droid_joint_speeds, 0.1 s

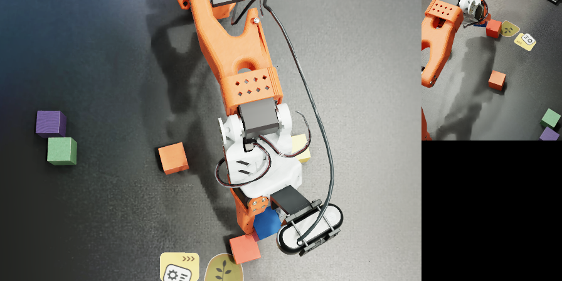R joints -18 25 -27 63 -71, 302 90 73, 47 15 -87, -52 84 -13, 28. Camera 355 48 707, -21 -4 -98, -8 100 -2

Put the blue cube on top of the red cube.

[0.09, 0.14, -0.16, 0.02, -0.01, 1.00]
